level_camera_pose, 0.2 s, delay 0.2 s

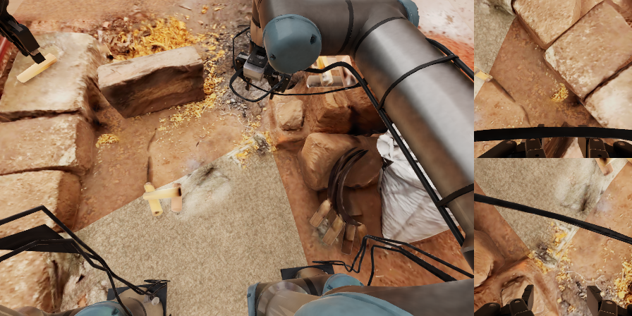R 88 461 448, 5 99 11, -91 0 42, 65. L -496 410 493, 0 100 0, -85 0 53, 42. Camera 841, 4 89 46, 100 -5 0
R522615362505599511409500542065 L376602373500600500415500553042

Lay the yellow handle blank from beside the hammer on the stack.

R488635341502600506441497580065
